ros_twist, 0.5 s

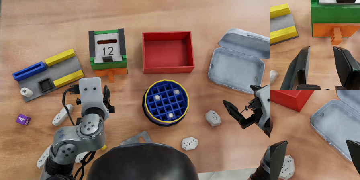R 239 -270 92, 72 34 -60, 42 -91 -2, 82. L 278 108 81, 78 0 -63, 1 -100 2, 33. Camera 113 16 689, 25 -1 -97, -4 -100 0

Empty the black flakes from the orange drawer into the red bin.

right_twist: {linear: {x: 0.000, y: 0.000, z: 0.000}, angular: {x: 0.00, y: 0.00, z: 0.00}}
right_gripper: {position: 0.082}
left_twist: {linear: {x: 0.012, y: -0.025, z: -0.015}, angular: {x: -0.01, y: 0.03, z: 0.02}}
left_gripper: {position: 0.032}
